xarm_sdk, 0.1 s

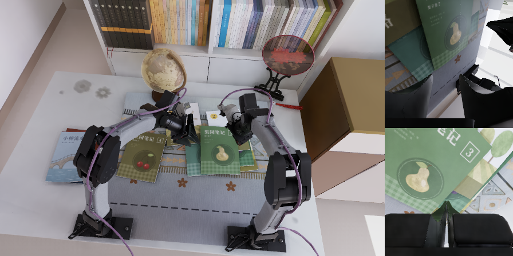R 357 -208 92, 24 21 -95, 66 -75 0, 0. L 332 -25 111, 6 -71 -70, -4 -70 71, 45. Camera -100 -35 966, 50 2 -87, 7 -100 2
right.set_servo_cartesian([356.8, -207.7, 91.5, 179.9, -18.6, 41.3])
right.set_gripper_position(0)
left.set_servo_cartesian([331.9, -25.0, 111.2, 134.5, -4.0, 0.7])
left.set_gripper_position(443)

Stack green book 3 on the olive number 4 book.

right.set_servo_cartesian([357.2, -208.4, 91.3, 180.3, -19.0, 41.6])
left.set_servo_cartesian([350.2, -24.4, 118.4, 129.0, 0.4, 2.6])
left.set_gripper_position(451)
